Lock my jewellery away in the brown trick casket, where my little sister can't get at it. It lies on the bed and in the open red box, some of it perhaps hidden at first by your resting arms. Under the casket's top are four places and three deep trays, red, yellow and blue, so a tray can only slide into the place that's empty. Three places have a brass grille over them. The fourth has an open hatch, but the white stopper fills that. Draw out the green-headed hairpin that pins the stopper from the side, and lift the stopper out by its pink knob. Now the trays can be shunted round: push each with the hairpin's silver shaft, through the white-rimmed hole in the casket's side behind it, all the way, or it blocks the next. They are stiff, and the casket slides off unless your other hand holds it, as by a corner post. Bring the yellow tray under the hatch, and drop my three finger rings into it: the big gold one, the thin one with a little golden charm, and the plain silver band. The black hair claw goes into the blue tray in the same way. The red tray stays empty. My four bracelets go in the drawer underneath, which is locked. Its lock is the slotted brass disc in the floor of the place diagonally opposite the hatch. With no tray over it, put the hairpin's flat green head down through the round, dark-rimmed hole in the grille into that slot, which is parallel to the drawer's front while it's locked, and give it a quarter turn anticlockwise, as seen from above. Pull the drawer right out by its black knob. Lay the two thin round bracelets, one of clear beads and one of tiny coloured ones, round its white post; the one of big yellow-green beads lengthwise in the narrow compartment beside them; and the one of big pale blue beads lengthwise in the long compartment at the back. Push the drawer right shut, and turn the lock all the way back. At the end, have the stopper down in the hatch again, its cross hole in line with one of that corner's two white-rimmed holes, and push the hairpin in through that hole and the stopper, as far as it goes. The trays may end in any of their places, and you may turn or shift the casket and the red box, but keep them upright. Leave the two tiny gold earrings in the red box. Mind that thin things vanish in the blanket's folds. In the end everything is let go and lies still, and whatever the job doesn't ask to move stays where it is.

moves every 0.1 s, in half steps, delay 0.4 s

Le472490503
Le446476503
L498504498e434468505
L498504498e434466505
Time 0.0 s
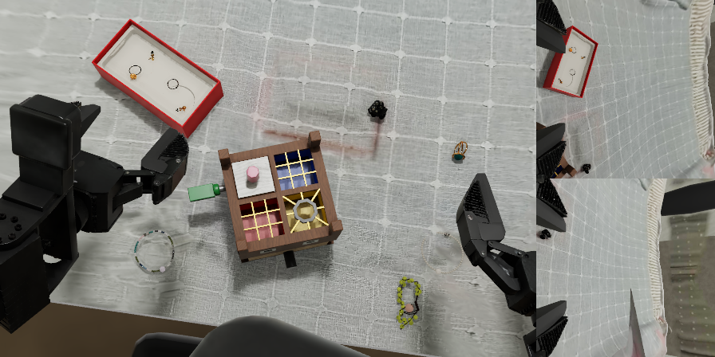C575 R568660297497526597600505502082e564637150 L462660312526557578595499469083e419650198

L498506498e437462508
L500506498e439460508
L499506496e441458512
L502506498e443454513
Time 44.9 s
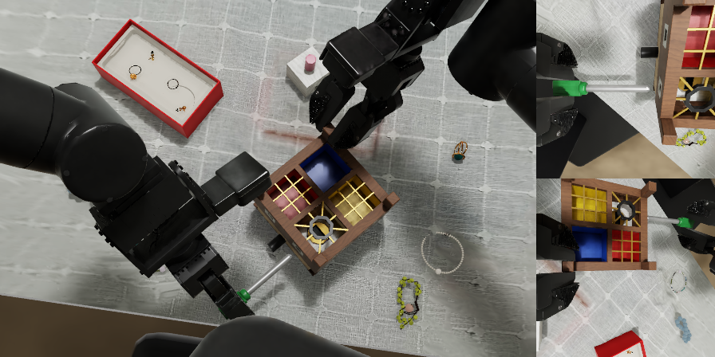C575 R518693316462587469437500578014e583618263 L487704258532588465557452433020e414583286

L495500495
L495500495
L495500495
L497502496
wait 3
Re508474511
Re512446522
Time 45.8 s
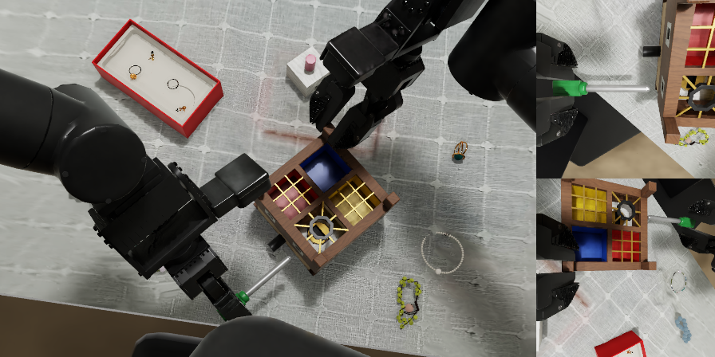C575 R518693316462587469437500578014e583617264 L487703257532588464556452433020e414582285

R509500503e505430530
R513502504e497428531
R513502504e486430529
R513502506503496495490e478432528
R513502506503496495490e470436525
R515502506e461440525
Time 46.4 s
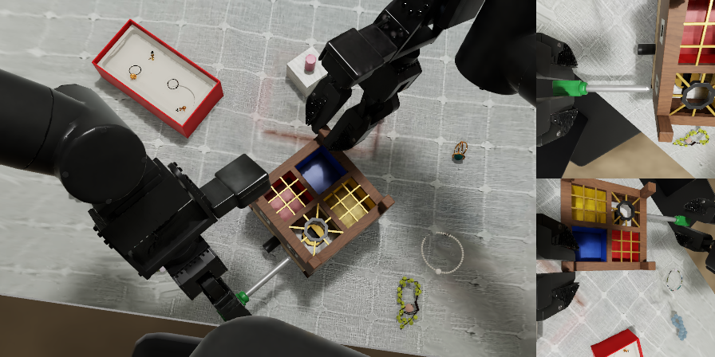C575 R517693315459586468438500578014e584608267 L487704257532588464556452433020e414583285

R517502505e453444522
R517504505e446452519
R519504507501498494490
R519502507501498494490
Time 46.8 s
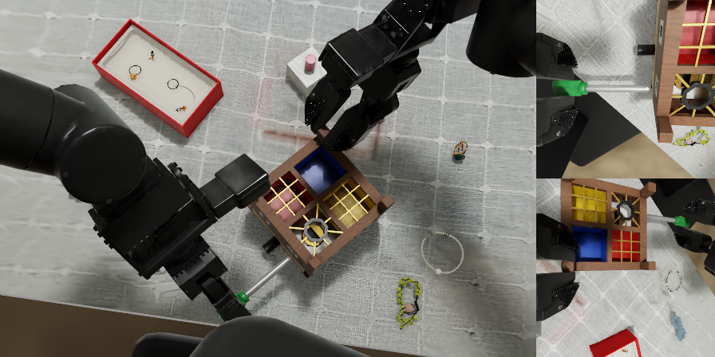C575 R516692315459586468437499578014e579596273 L487704257531588464556452433020e414583285

R513500506
R507500503
R507500503
R507500503
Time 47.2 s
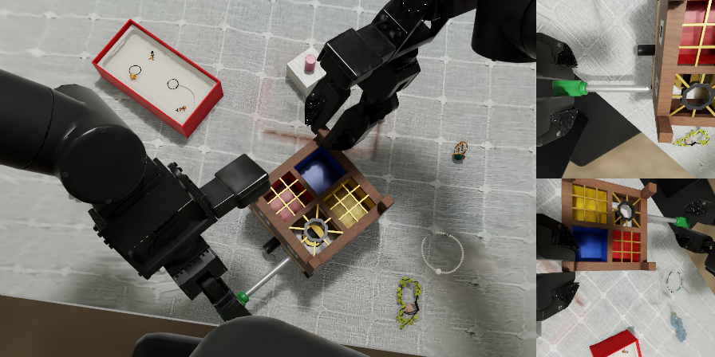C575 R517693315461586468437500577014e571588276 L487704257531588464556452433020e414583286

R504500501
hold
hold
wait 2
R502500500502500500527 L507466527518492489490
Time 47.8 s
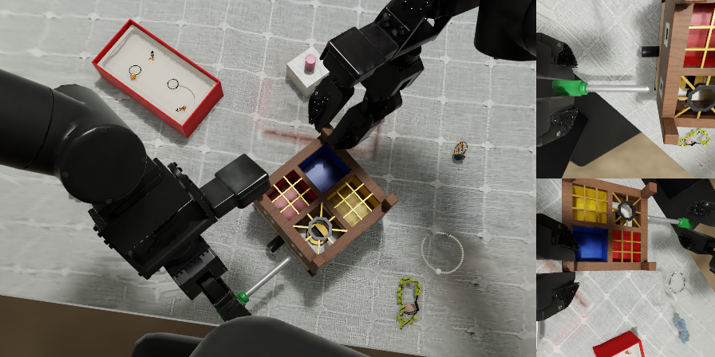C575 R518693316461586468436500577014e571588276 L487704257531588464556452433020e413582285

R502500502502500500527 L515432556537484478490
R500500500500502500524 L523412567544480470490
R498502498500502500510e515512495 L523414567544482470490
R510466509e530492495 L522430569544482470490
R511426516497502507500 L522444573544480470490
R503414518495518505500 L523468575542480473490
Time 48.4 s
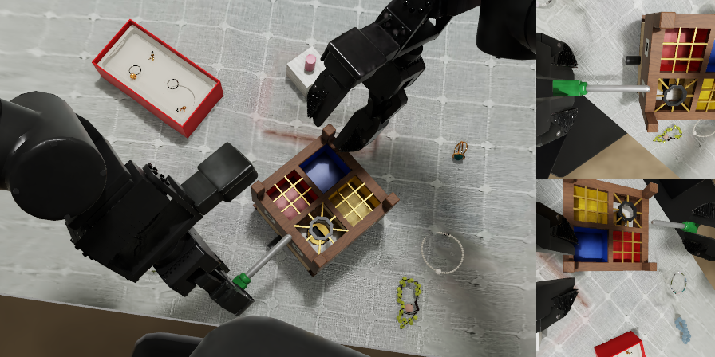C575 R518692316462587469436500577034e572587275 L488696265542589482557459429020e402580278

R493420509490536504500 L523486577542482473490
R480436491487546504500 L520498572542482475490
R475448484487550504500 L515504568542480475490
R472456476485550505500 L516504560540482475490
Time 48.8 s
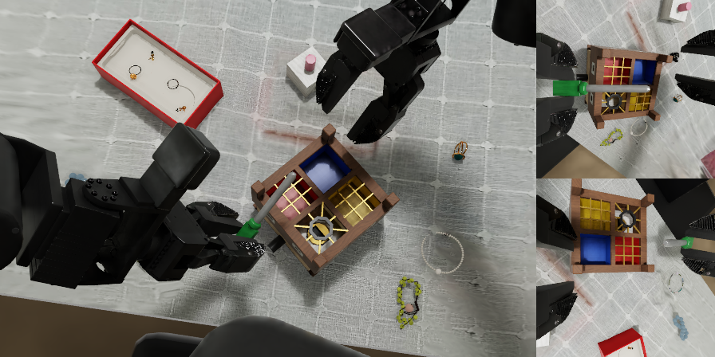C575 R522684318461587469439501579039e577583274 L493683281559579517559472425020e387582264

R472456478485552507500e548458472 L515504556541482477490
R472456480487552508500e550464470 L517502556543482477490
R468452481487550510500 L519502554542484475490
R468452479487550510500 L513506528524492486490
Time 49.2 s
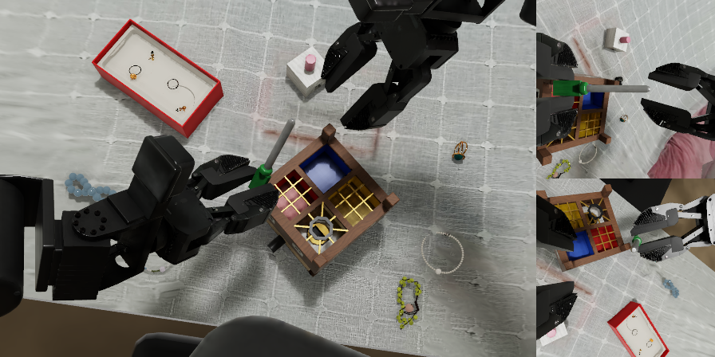C575 R518672317449583477470508595039e585570271 L497680298568555549566485426020e387593262

R472454480490550512500 L507508503506498497490
R474454480490550512500
R472454480490550514500 L502496502
R481472485495528509500
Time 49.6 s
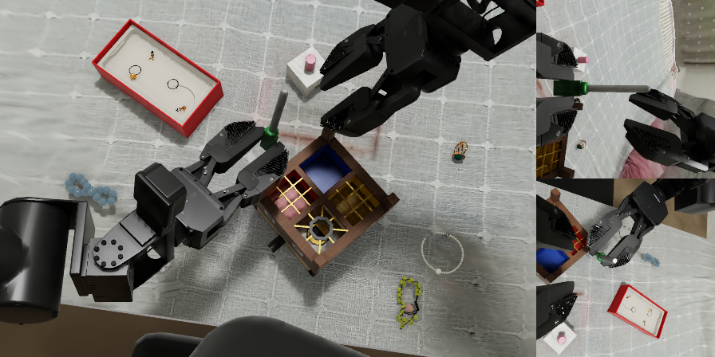C575 R513663315438578491508517598039e594562265 L500680310567527569573495432020e396608267

R492492489498506502500
hold
hold
hold
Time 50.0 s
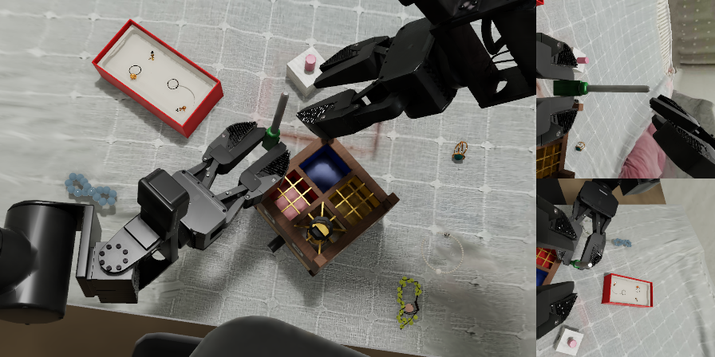C575 R509655312432572510540526588039e602558258 L500680310567525570573496432020e397610267

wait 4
R487516504500504500500
R473530509498508498500
R466538506
R469534507
R476528504
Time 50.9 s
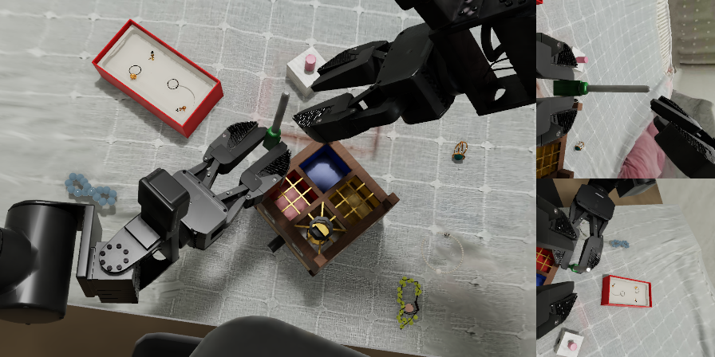C575 R508654312432572511541526587039e602558258 L500680310567525570573495432020e397610267

R480524503
R488514502
R496504501
hold
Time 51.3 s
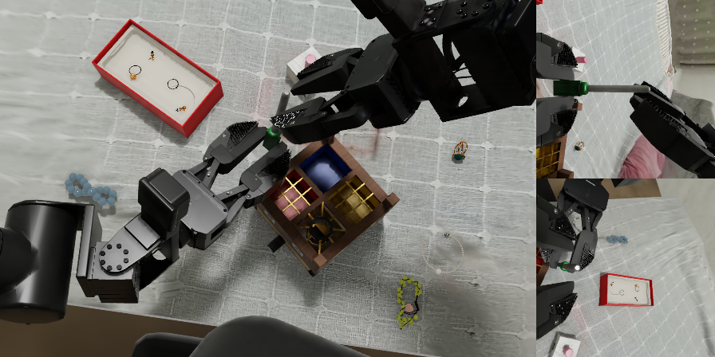C575 R502661313433573512544526586039e598562262 L500680310567525570573495432020e397610267

hold
R500500500500502500461
R498500502500502500461
R498500500500500500470
